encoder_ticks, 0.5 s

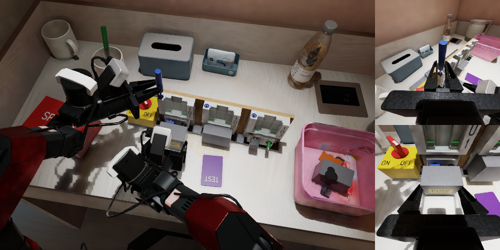R joints 63 149 -117 21 -54 46, 364 107 33, 90 -3 -44, -4 -100 0, 75. L joints -14 109 -50 -48 -38 3, 426 146 183, 67 -73 -14, -74 -68 -1, 13. Camera 46 -7 692, 49 10 -86, 21 -98 0
2770,3740,714,2293,1437,2570,75,1883,3291,1483,1502,1619,2082,13

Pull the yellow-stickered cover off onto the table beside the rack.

2793,3716,750,2296,1420,2599,34,1887,3260,1409,1592,1615,2078,0
